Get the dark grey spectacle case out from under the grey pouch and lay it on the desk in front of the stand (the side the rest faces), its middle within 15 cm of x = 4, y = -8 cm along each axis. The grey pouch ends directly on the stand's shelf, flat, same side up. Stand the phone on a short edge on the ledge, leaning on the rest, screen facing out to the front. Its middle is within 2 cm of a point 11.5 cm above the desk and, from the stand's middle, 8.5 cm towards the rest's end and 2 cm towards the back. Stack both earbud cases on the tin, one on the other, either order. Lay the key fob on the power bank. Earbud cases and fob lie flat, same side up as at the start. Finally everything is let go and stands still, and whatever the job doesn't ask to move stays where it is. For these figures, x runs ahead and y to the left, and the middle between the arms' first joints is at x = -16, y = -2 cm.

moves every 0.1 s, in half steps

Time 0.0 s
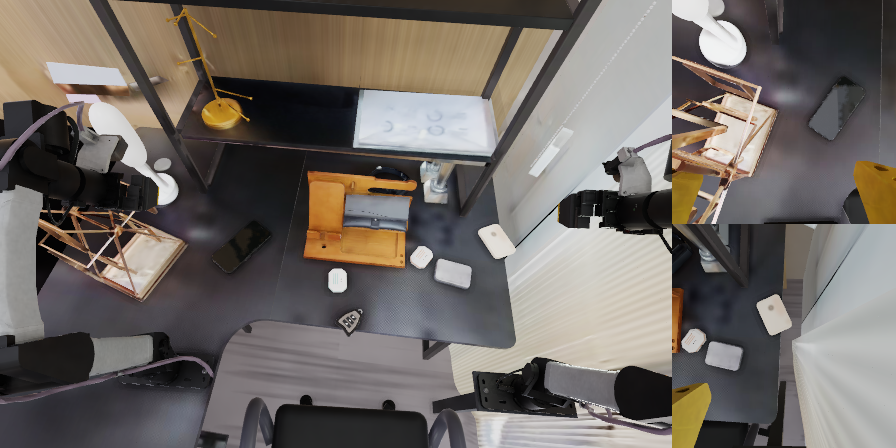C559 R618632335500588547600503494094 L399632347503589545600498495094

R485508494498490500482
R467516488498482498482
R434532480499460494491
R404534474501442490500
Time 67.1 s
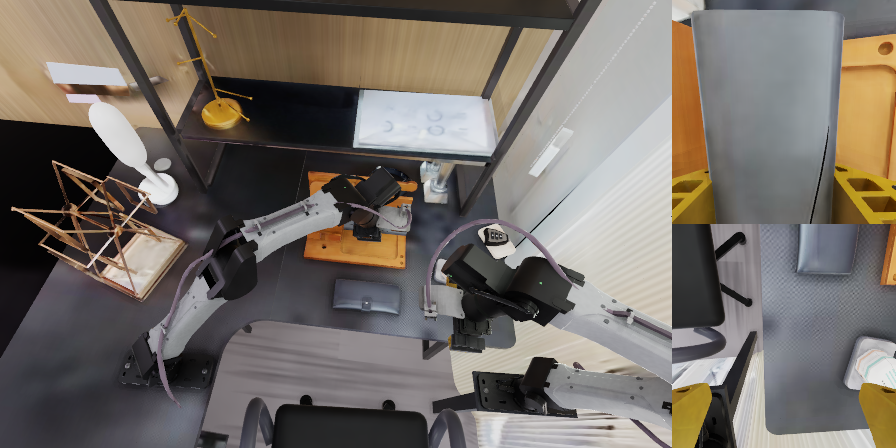C559 R559673298484598510509491599093 L527689365533588535492539408053

hold
hold
L498500502500500500528
L498500504500500502528
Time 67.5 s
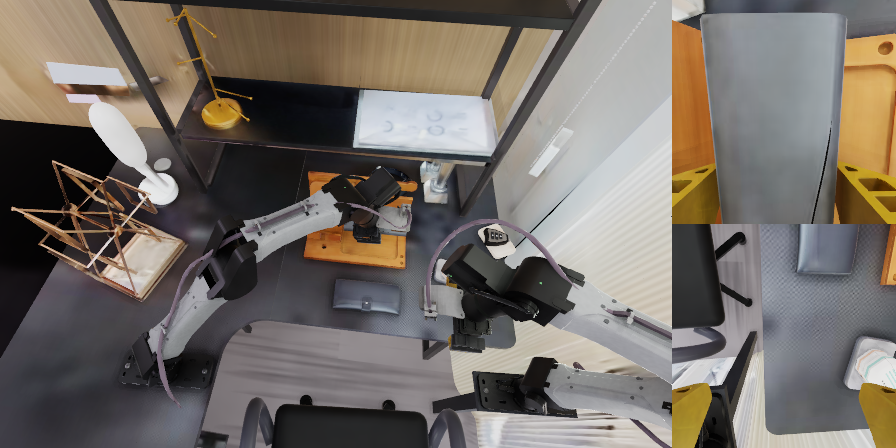C559 R559673298484598510509491599093 L527689365533588535492539408071

L498500504500500502517
hold
L500484500
L500468498
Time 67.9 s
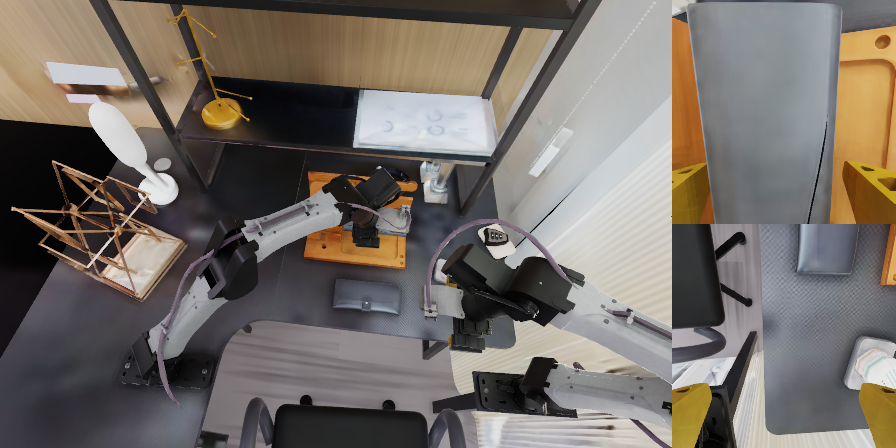C559 R559673298484598510509491599093 L526689364531589534491538408080

L504446497
L507430495
L502428482
L496430467
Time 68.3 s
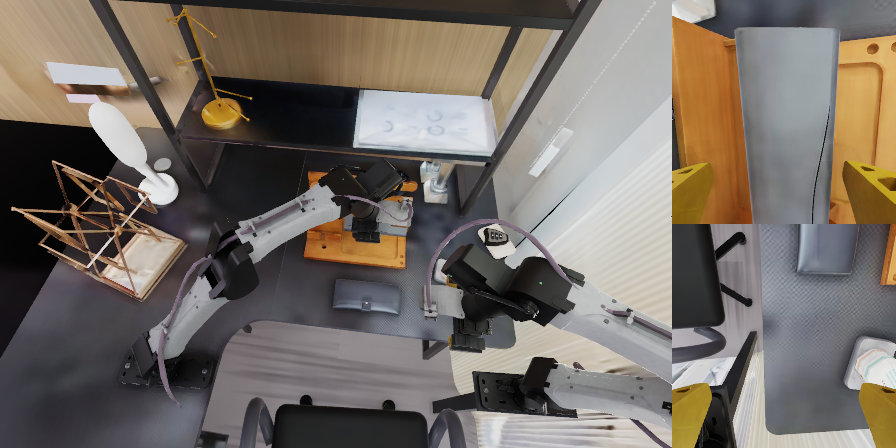C559 R559673298484598510509491599093 L526682364531589533491538408080

L475434441500496498500
L464416413500494496500
L432414427499480494514
L407424456497466492514
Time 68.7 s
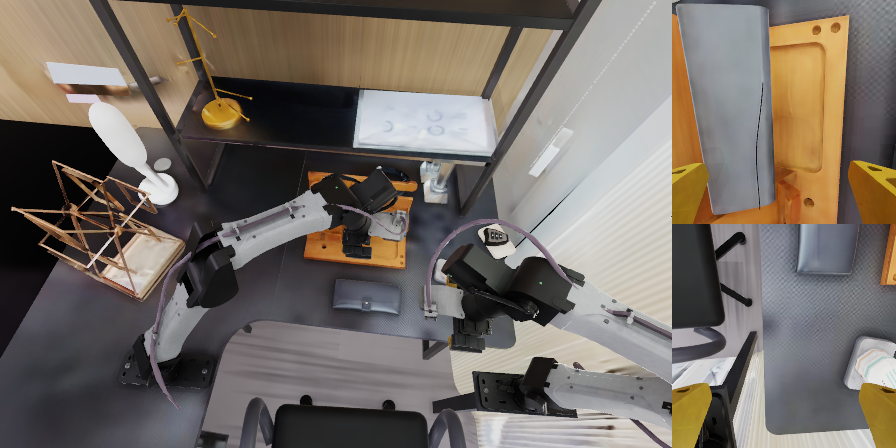C559 R559673298484598510509491599093 L517679352526592529492532406090

L368458490489450495507
L341488515482438500500
L328502525480432502500
L328502521478432501500
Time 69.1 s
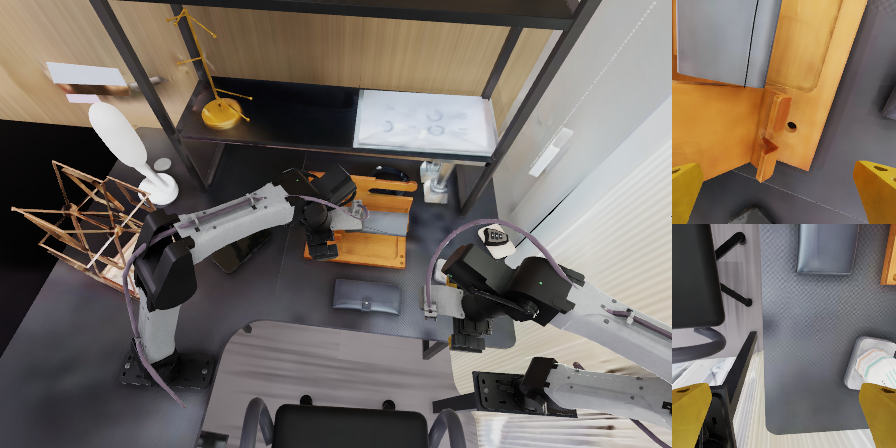C559 R559673298484598510509491599093 L495681353515596525515523404093

L333498512478434499500
L336498506478436499500
L336500504478436499500
L336504504476436501500
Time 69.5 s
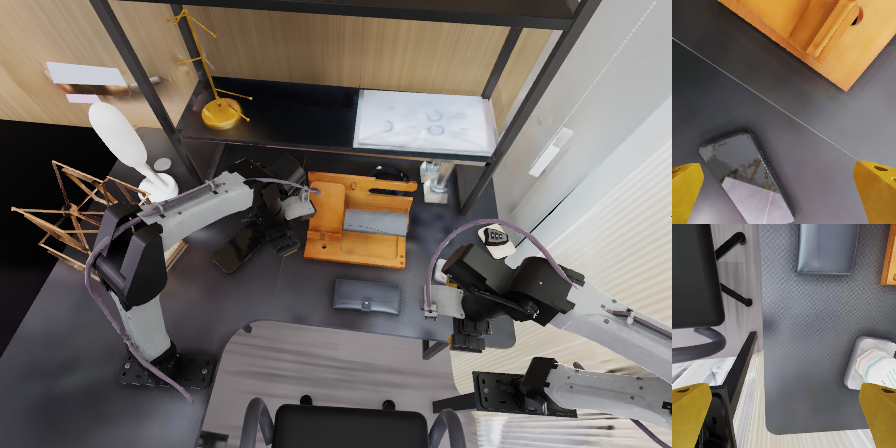C559 R559673298484598510509491599093 L461686357501599512551510415093

L344510503476440501500
L353514502477444503500
L398528498486460500500
L438544496492474499500
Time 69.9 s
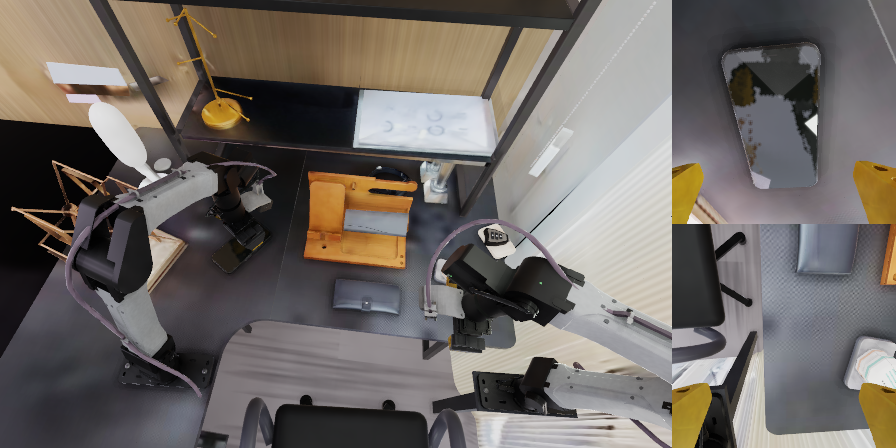C559 R559673298484598510509491599093 L437693359496600499574502432093

L475542493498486498500
L495534493500494498500
L499520492
L499510494
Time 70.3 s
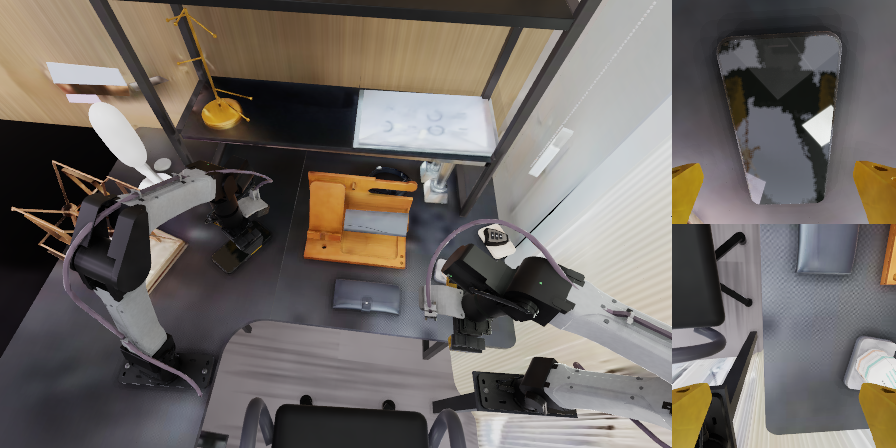C559 R559673298484598510509491599093 L436697359497600499575502434093

L499506494
L500504496
L500504496
L498504496
L498504496
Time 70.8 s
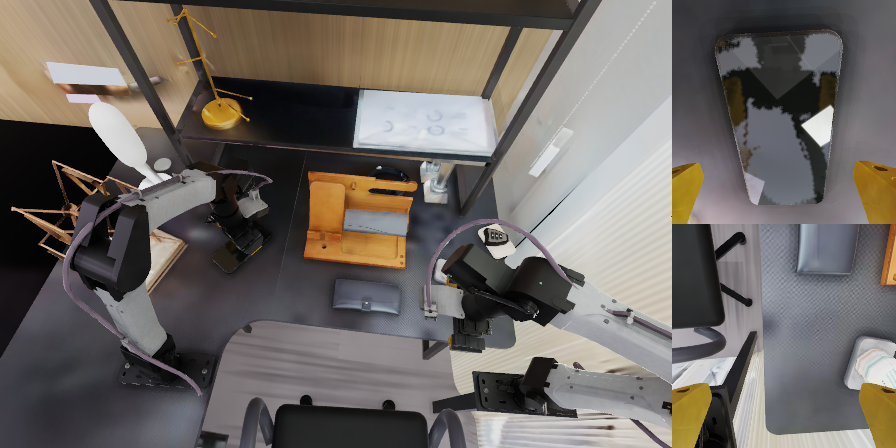C559 R559673298484598510509491599093 L436698359497600499576501435093

hold
hold
hold
hold
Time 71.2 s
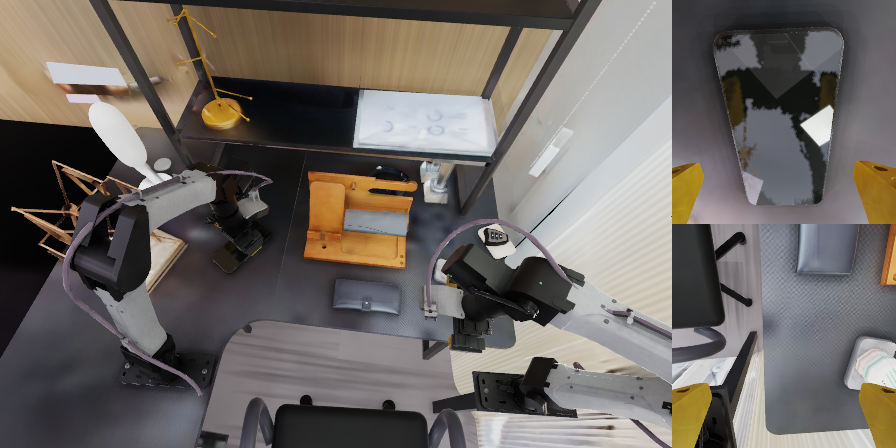C559 R559673298484598510509491599093 L436698358497600499576501435093

L502512498
L504526497
L503536494
L501540494498498500500
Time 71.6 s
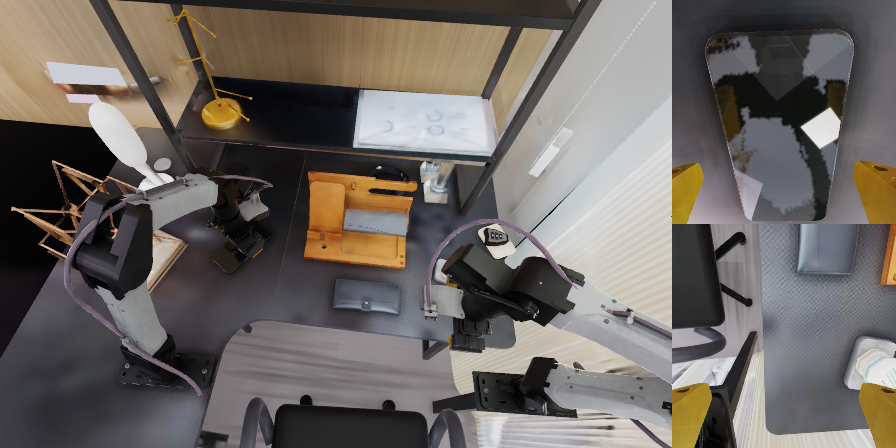C559 R559673298484598510509491599093 L436702359498600500577502436093

L501536494
L500528496
L500516496
L502506498
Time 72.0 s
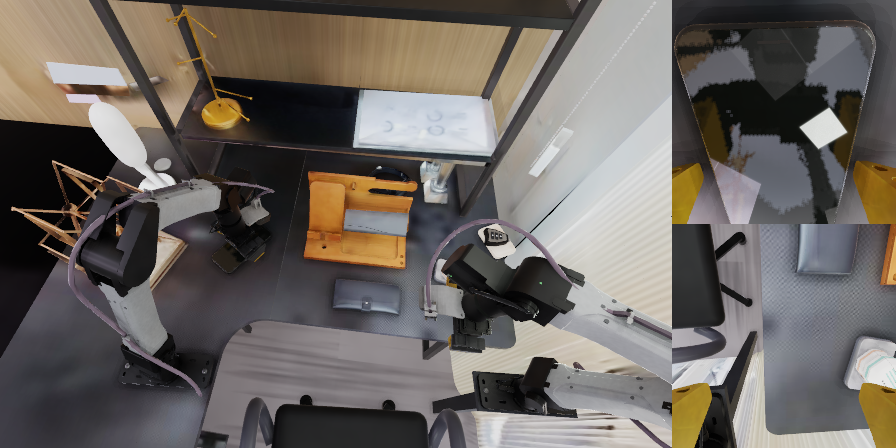C559 R559673298484598510509491599093 L436707358498600499577501436093

hold
hold
hold
L502500500500502500472
L502500500500502500472
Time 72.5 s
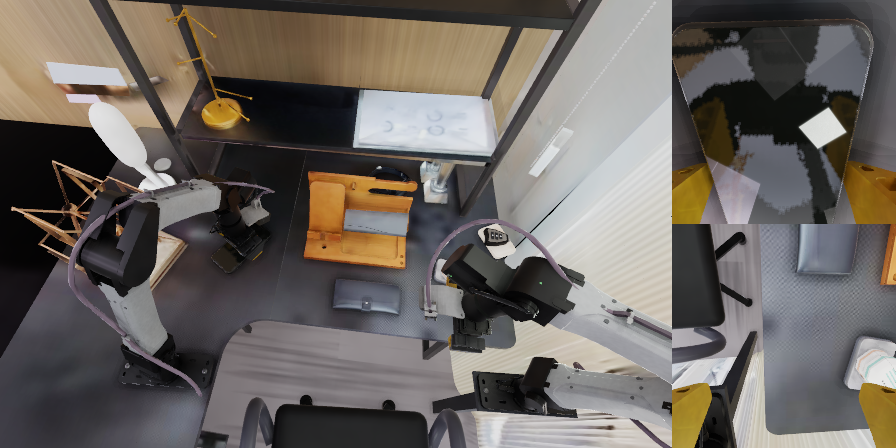C559 R559673298484598510509491599093 L436707358498600499577501437079

L502500500500502500486
L500500500500502502488
L500500500500502502488
L500500502500500502488
L502476514506500499490
L507450525510500497490
L506434521508500497490
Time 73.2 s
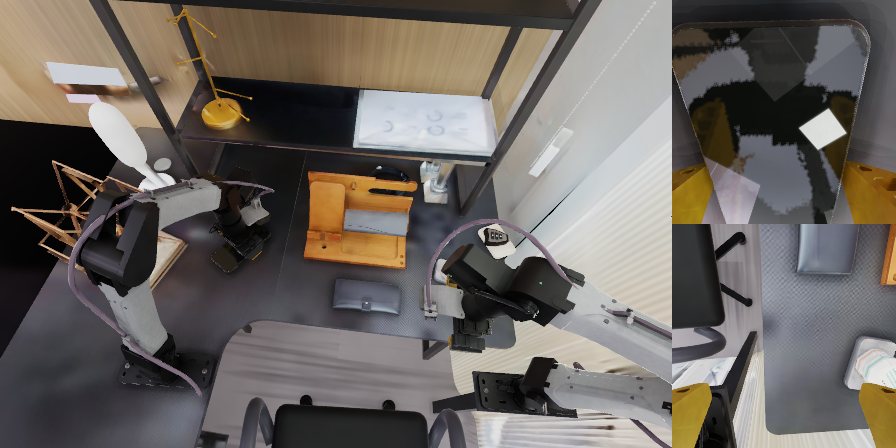C559 R559673298484598510509491599093 L436706358498600498577500437078

L506420519508502499490
L512394516512500497490
L518370516519500494490
L555358529544488483490
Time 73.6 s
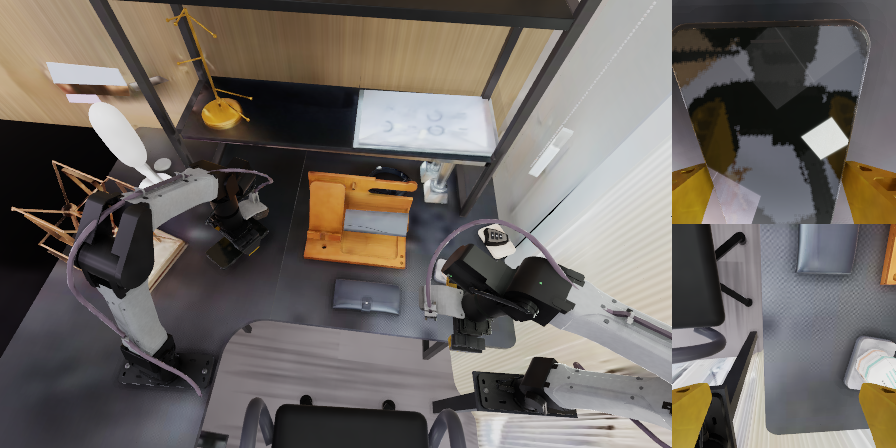C559 R559673298484598510509491599093 L436696357497600495578500437078

L592356535566476474490
L623364533579464465490
L628380522581452462490
L619396512577444461490
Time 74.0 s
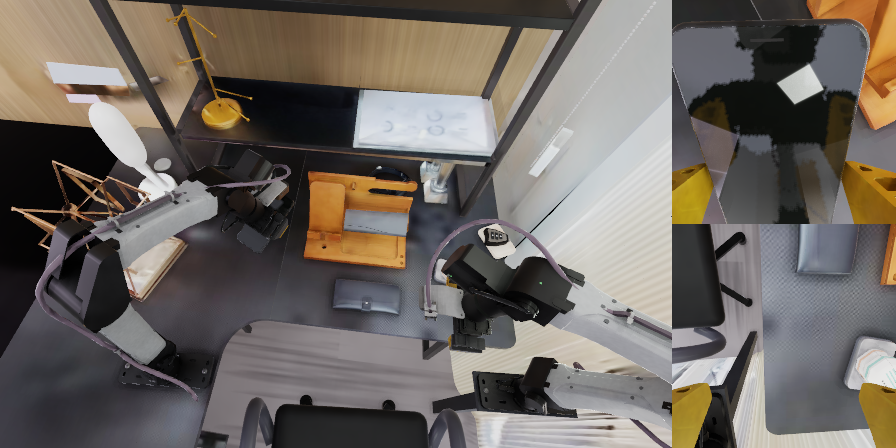C559 R559673298484598510509491599093 L460679362514592537585508447078

L609400515577440461490
L604392525579436459490
L601380534582434458490
L576404539571440464490
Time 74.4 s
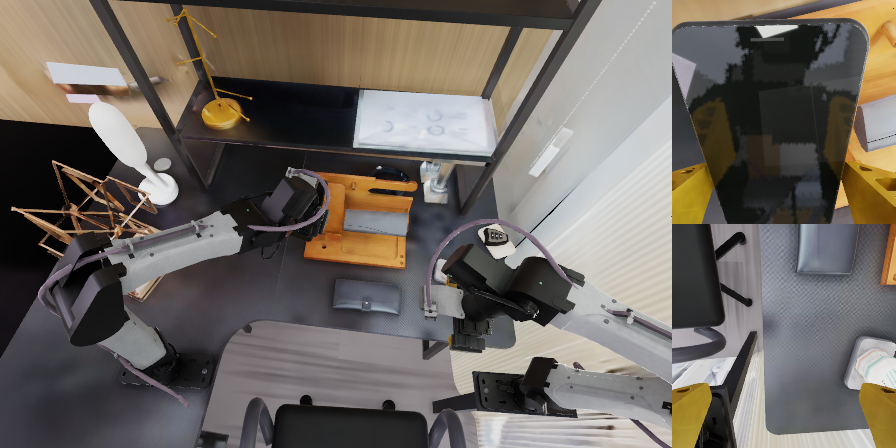C559 R559673298484598510509491599093 L484667364521565573595503469078

L551442541557446475490
L522478547540458485490
L508492549527468491490
L503488541519478492490
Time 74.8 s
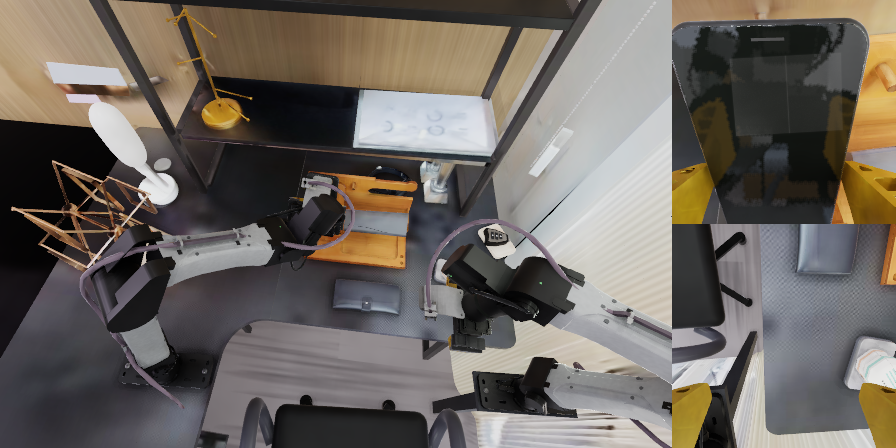C559 R559673298484598510509491599093 L491673369512553584599503485078

L506482531515486492490
L506468521513490492490
L504464515511492493490
L503462512511492493490
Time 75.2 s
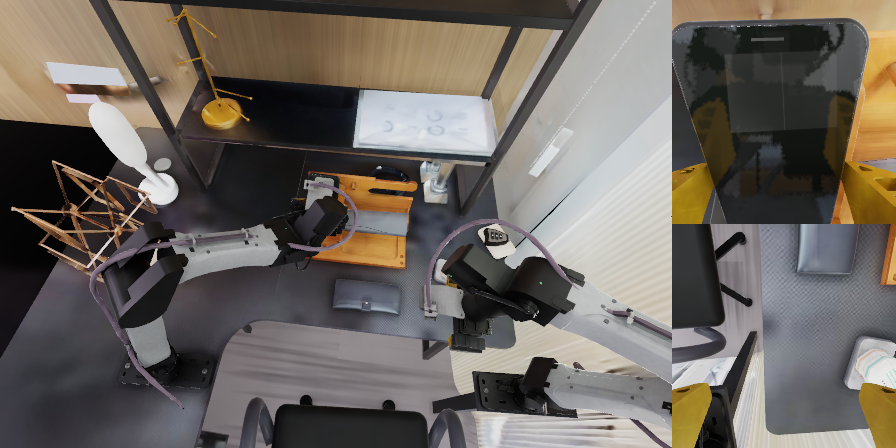C559 R559673298484598510509491599093 L491674371510551586599502487078

L503460512511494493490
L501460512511494493490
L501460512511494493490
L501462512509494493490
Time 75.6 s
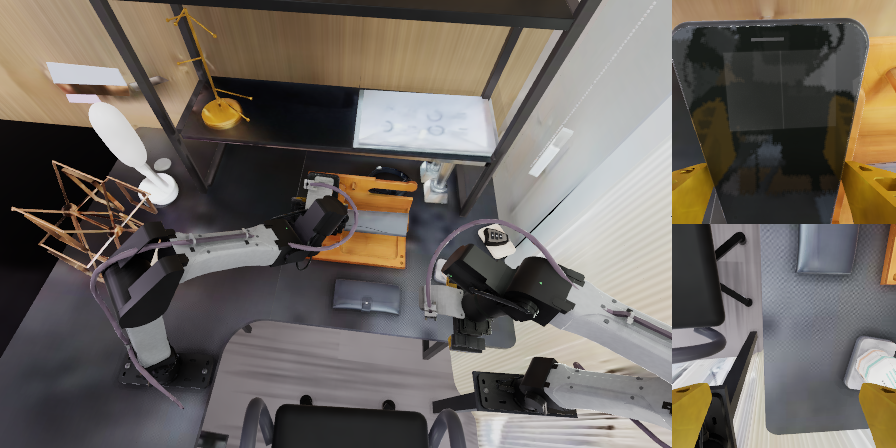C559 R559673298484598510509491599093 L491674371510550586599502488078

L501466510509496495490
L501474506506496497490
L498484502
L500490500
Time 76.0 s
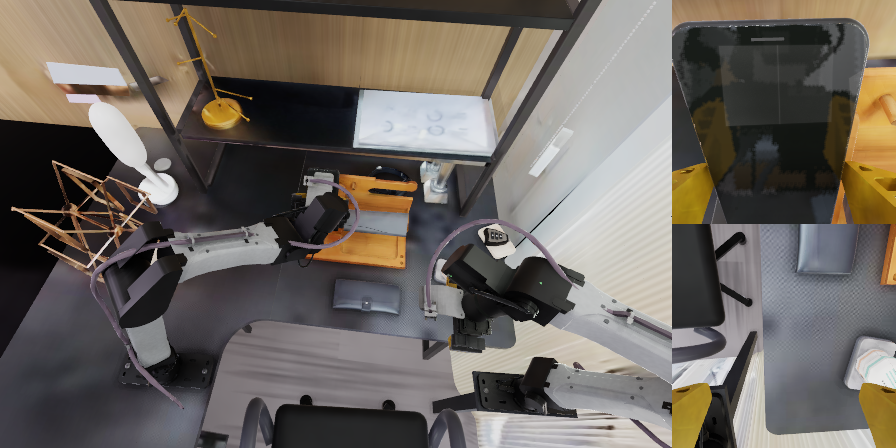C559 R559673298484598510509491599093 L492670372509547588600500490078

L500494500
L500496498
L500496498
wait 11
L501518494500502502490
L501538488498502504490
L505544491500502502490
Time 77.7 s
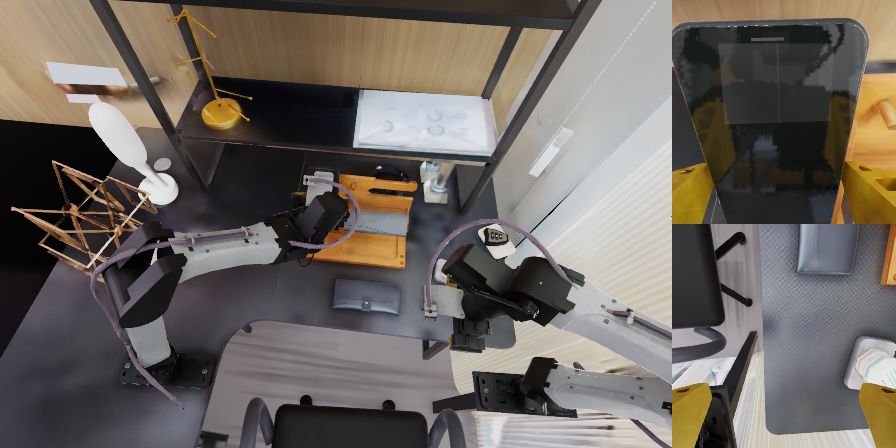C559 R559673298484598510509491599093 L492670373509545589600499490078

L507554489
L507560491497500506490
L505566493497500508490
L503572492495498509490
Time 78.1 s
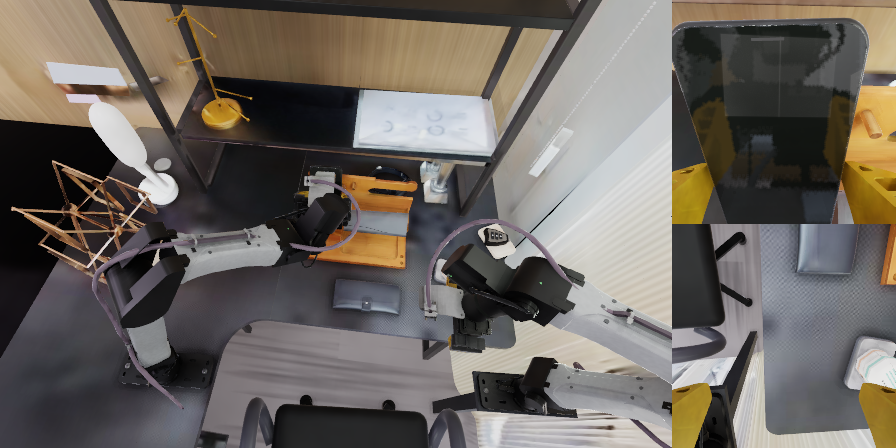C559 R559673298484598510509491599093 L494669373511542590599495490078

L499574492495500511490
L497570492493500511490
L497566492493500511490
L495564489492500513490
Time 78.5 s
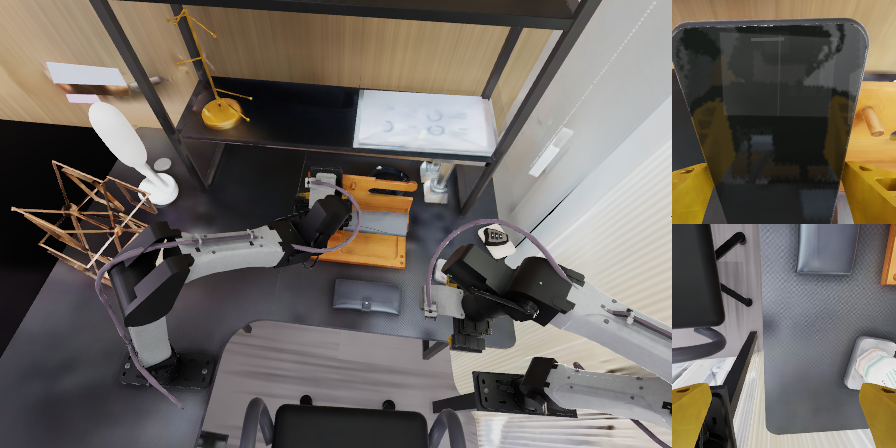C559 R559673298484598510509491599093 L494670373511542590599494491078

L495564489492500513490
L495562489492500513490
L495562489492502513490
L495556491495502511490
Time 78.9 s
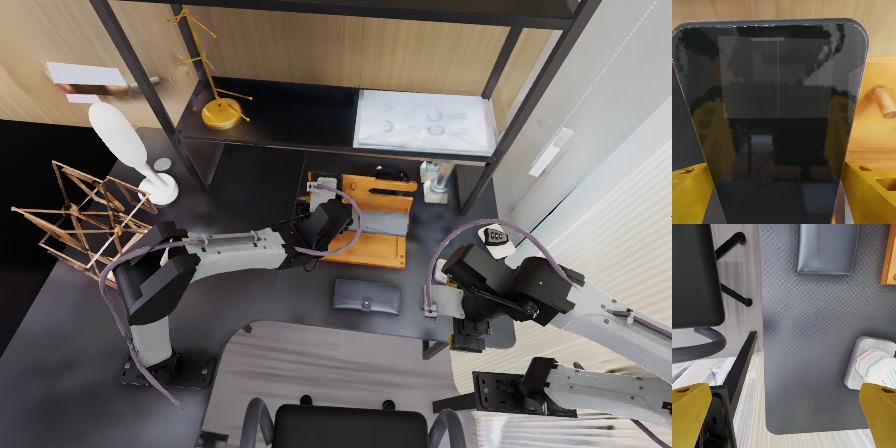C559 R559673298484598510509491599093 L494675372509544589600498491078

L497534496497500508490
L500510498
hold
hold
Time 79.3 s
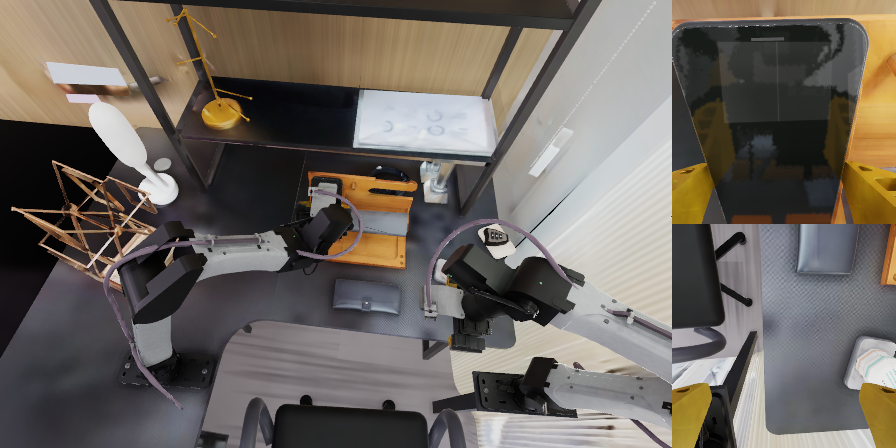C559 R559673298484598510509491599093 L494678372509545589600500491078

L500500502500500500517
L500500502500500500517
L500502500500500500512
hold
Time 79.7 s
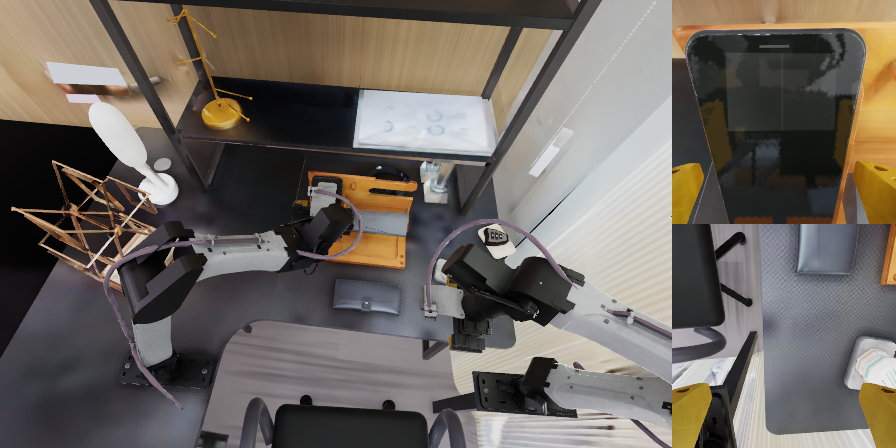C559 R559673298484598510509491599093 L494677372508544589600500492093

L501490490
L500476480500502496500
L497468457
L491460439500502496500
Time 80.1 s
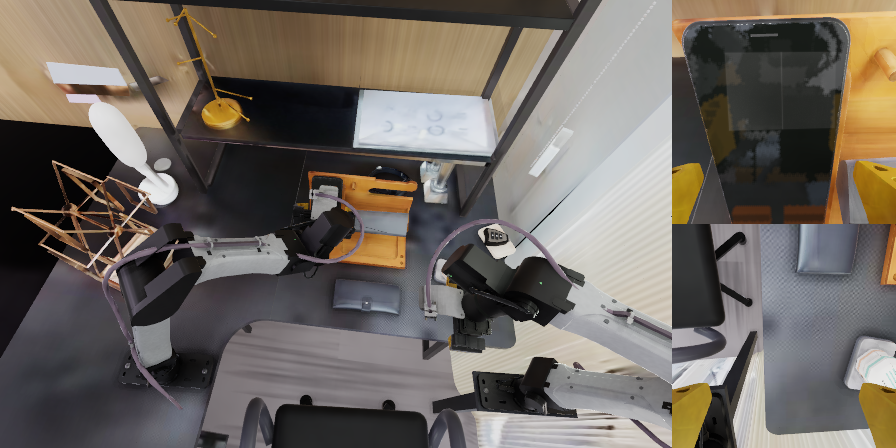C559 R559673298484598510509491599093 L494677368508545589599501490093

L487446428
L485436428501498494500
L484424430501496492500
L486414432503496490500
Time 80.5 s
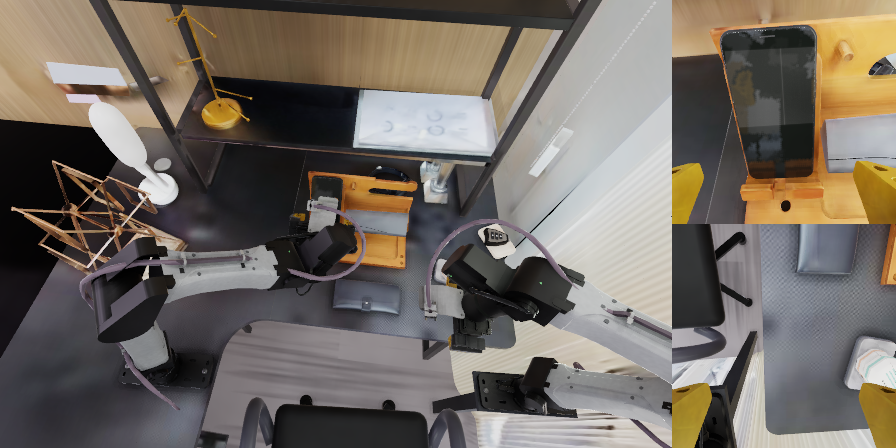C559 R559673298484598510509491599093 L493670355508547588599504488093

L488428448503496488500
L490442465503496488500
L492456485503494488500
L495464495503496490500
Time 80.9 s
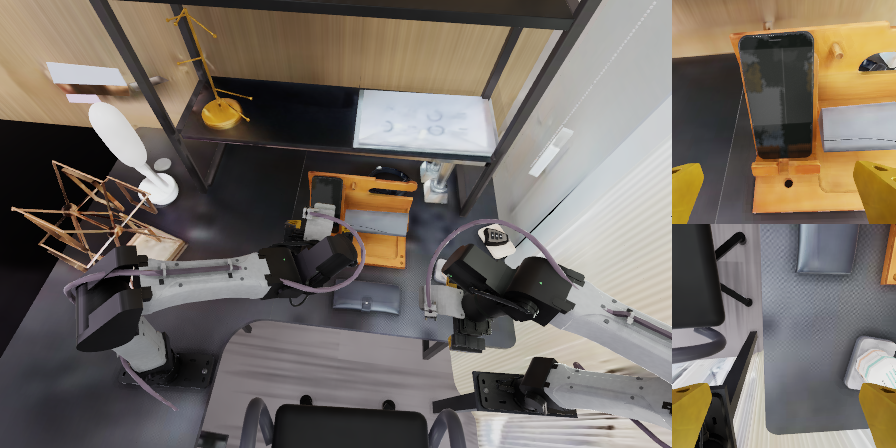C559 R559673298484598510509491599093 L491666350508547588599504489093

L498464500503496488500
L500464500503498490500
L500466500503498490500
L500466498503500490500
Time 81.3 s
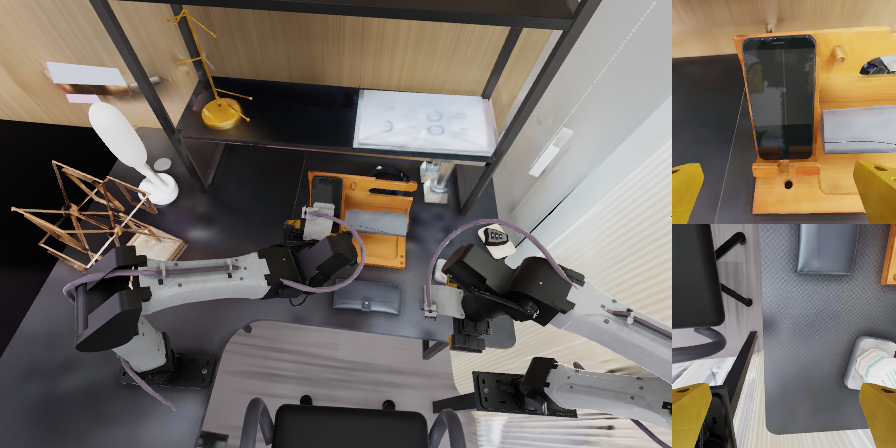C559 R559673298484598510509491599093 L491665350507546589599503490093

L500470498503500492500
L500478498
L502492500
L500502500
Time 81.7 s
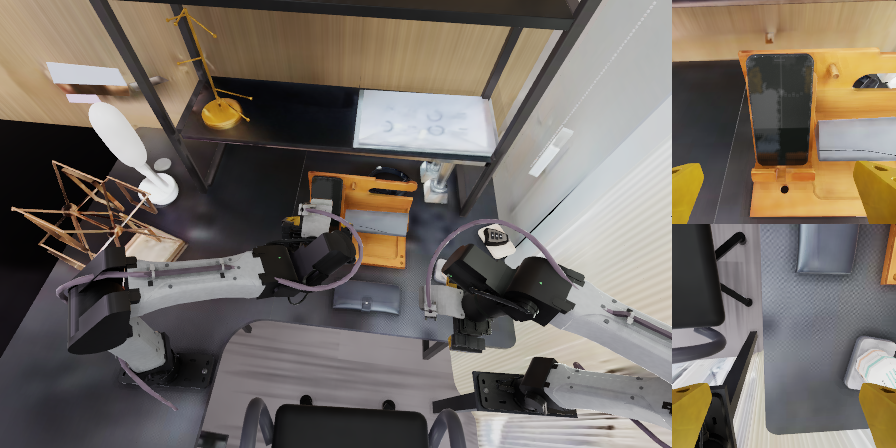C559 R559673298484598510509491599093 L491661350509544589600500490093

hold
hold
hold
hold
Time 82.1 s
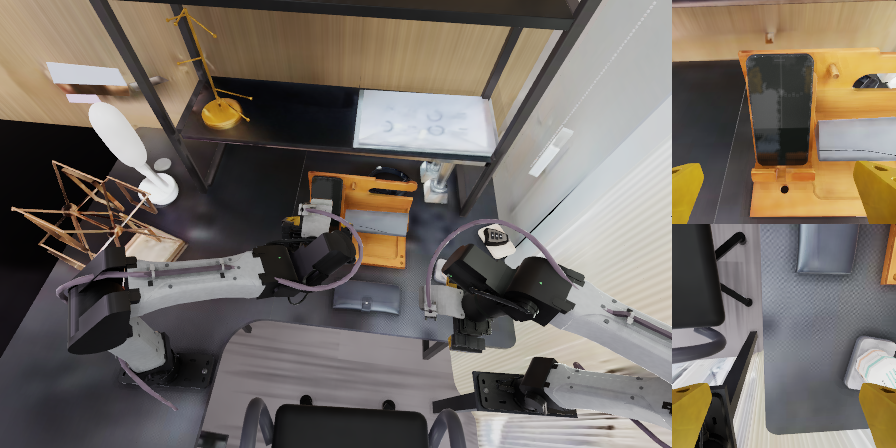C559 R559673298484598510509491599093 L491661350509544589600500490093

hold
hold
hold
hold
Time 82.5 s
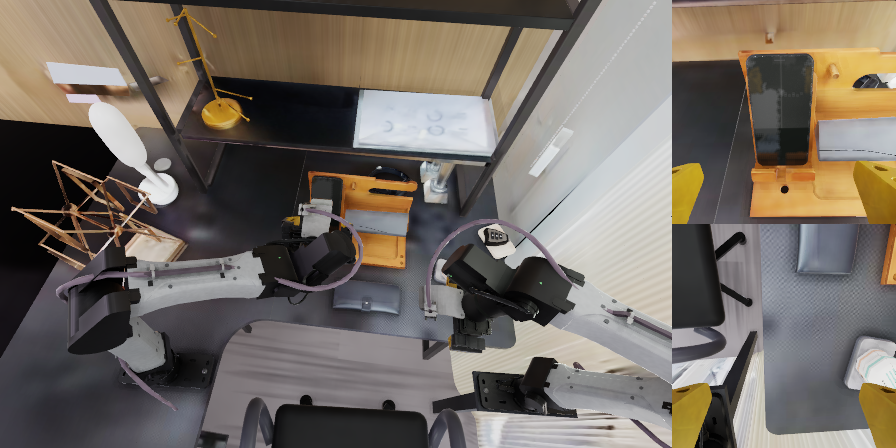C559 R559673298484598510509491599093 L491661350509544589600500490093

hold
hold
hold
hold
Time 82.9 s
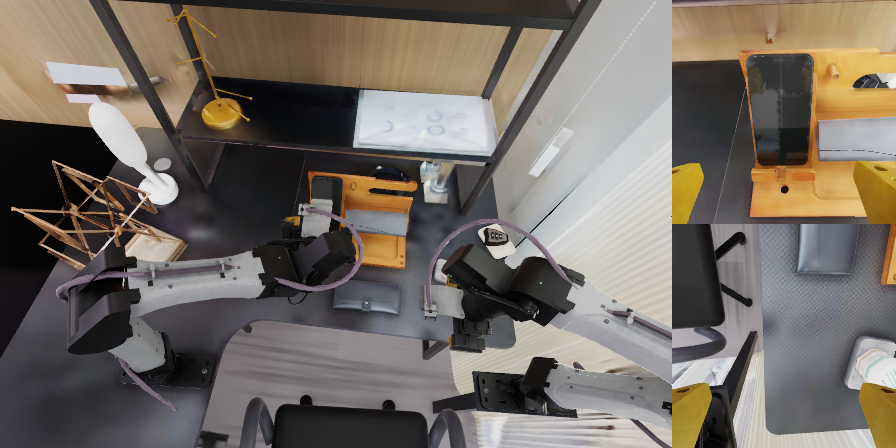C559 R559673298484598510509491599093 L491661350509544589600500490093

done
